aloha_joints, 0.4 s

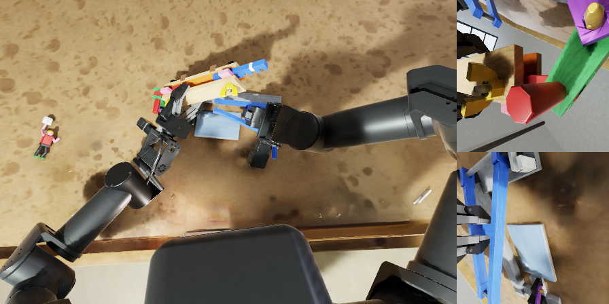R joints 79 -144 -41 -112 24 27 26, 506 -109 83, 57 24 -79, 19 89 41, 17. L joints -23 38 -53 -94 157 9 -25, 531 51 200, 75 -60 26, 12 53 84, 56. Camera 146 -2 848, 30 -4 -95, -11 -99 0
[-0.404, 0.662, -0.926, -1.634, 2.742, 0.158, -0.428, 0.52, 1.383, -2.510, -0.721, -1.952, 0.418, 0.476, 0.461, 0.16]

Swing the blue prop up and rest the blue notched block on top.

[-0.404, 0.662, -0.926, -1.634, 2.742, 0.158, -0.428, 0.39, 1.396, -2.343, -0.734, -1.999, 0.434, 0.442, 0.259, 0.13]
